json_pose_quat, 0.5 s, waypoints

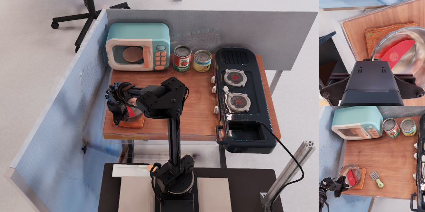R 222 163 59, 13 -3 -99, 95 -28 13, 8. Camera -366 38 889, 61 1 -79, 1 -100 0
{"arm": {"position": [0.222, 0.163, 0.059], "rotation": [0.053, 0.800, 0.596, 0.042], "gripper": 0.008}}

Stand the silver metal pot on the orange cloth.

{"arm": {"position": [0.220, 0.165, 0.047], "rotation": [0.057, 0.799, 0.598, 0.037], "gripper": 0.031}}
